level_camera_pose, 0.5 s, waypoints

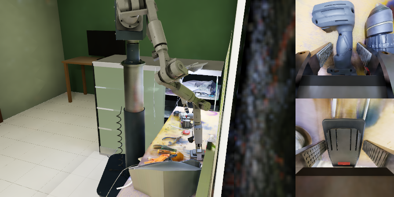R 289 741 1094, 11 99 0, 13 -1 99, 81. L 324 739 1676, 30 95 -3, -10 0 -100, 59. Base. Camera 757, 0 34 94, 100 0 0
R572685524511599500513499599081 L581685669530595497490500400059 B500500500

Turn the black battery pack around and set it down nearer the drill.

R572685523511599500513498599033 L581685669530595497491500400000
